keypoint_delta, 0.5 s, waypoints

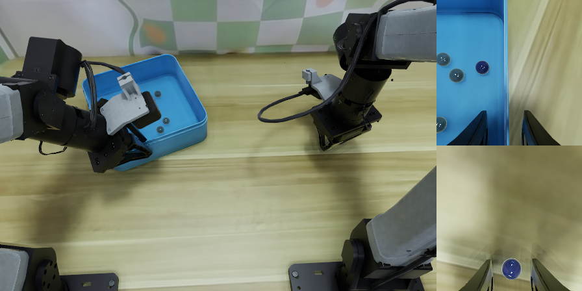R 229 532 350, 1 100 -1, 92 -1 40, 31. L -118 495 310, 58 77 26, 43 -1 -90, 27. Camera 550, 2 84 53, 100 -3 0

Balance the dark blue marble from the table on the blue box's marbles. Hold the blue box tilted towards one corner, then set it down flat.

R500502499524500510476500489 L500500499489500524510499479
